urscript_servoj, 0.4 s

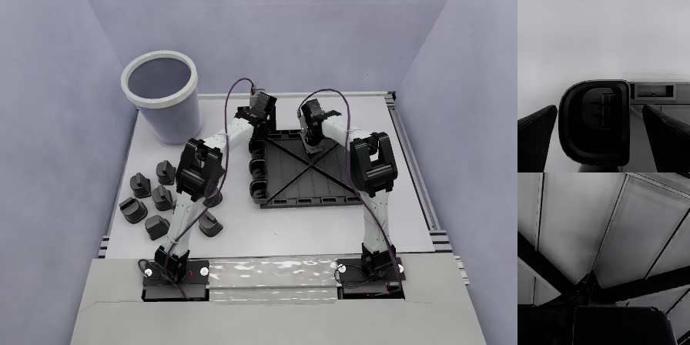R joints 18 127 97 -43 -1 0, 435 -159 22, 27 10 -96, 32 -95 0, 0. L joints -32 135 112 -26 -24 -24, 528 46 85, 73 2 -68, 3 -100 0, 86. Camera -169 45 960, 49 0 -87, -2 -100 -1
servoj([0.3215, 2.2183, 1.6945, -0.7444, -0.0234, -0.0014]) # right
rq_move(255) # right
servoj([-0.5619, 2.3505, 1.9521, -0.4463, -0.4154, -0.4236]) # left
rq_move(1) # left

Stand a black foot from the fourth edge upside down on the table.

servoj([0.3232, 2.2572, 1.6650, -0.7592, -0.0214, 0.0032]) # right
servoj([-0.5554, 2.3631, 1.9445, -0.4335, -0.4087, -0.4212]) # left
rq_move(0) # left
